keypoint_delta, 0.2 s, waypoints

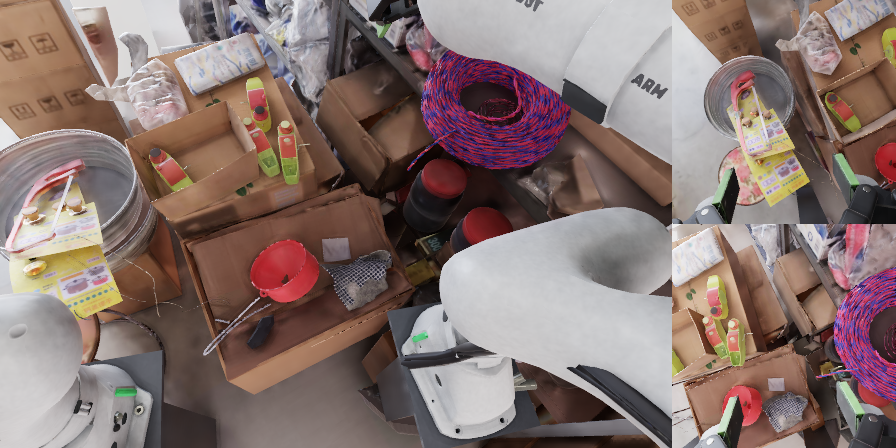R 130 318 489, -11 88 46, 98 2 21, 88. L -452 318 374, -11 87 48, 98 1 20, 88. Camera 718, 8 87 49, 100 -9 0

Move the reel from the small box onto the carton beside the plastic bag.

L504504504499502498499501497
